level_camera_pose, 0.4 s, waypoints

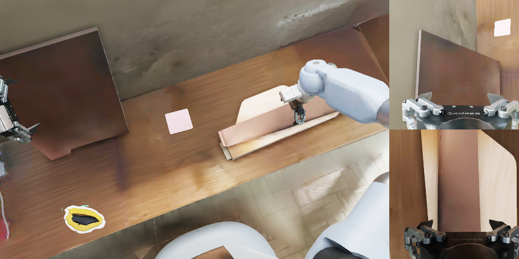R 360 1098 443, 0 100 2, -34 -2 94, 103. L -385 648 287, 2 80 60, 28 57 -77, 103. Camera 1183, 0 95 32, 100 0 0
R590775361500600502466498594103 L404662322502580560528557423103

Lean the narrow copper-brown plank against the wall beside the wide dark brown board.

R590787360500600501466499594103
